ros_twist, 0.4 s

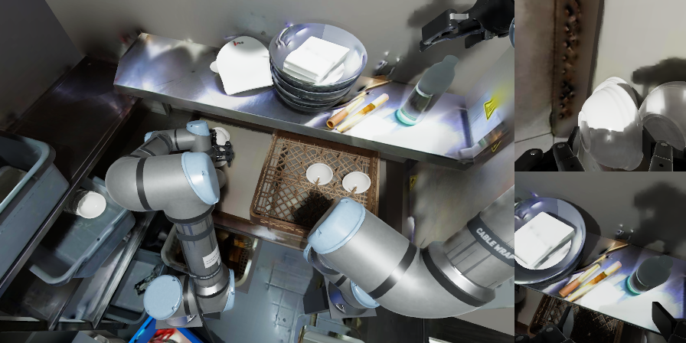R 373 -356 746, 51 -1 -86, 2 -100 3, 88. L 663 194 88, 82 -4 -57, -57 3 -82, 69. Camera -86 38 1063, 51 -3 -86, -5 -100 0

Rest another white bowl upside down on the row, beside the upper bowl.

right_twist: {linear: {x: 0.000, y: 0.000, z: 0.000}, angular: {x: 0.00, y: 0.00, z: 0.00}}
right_gripper: {position: 0.088}
left_twist: {linear: {x: -0.052, y: 0.001, z: 0.010}, angular: {x: 0.00, y: 0.00, z: 0.00}}
left_gripper: {position: 0.065}
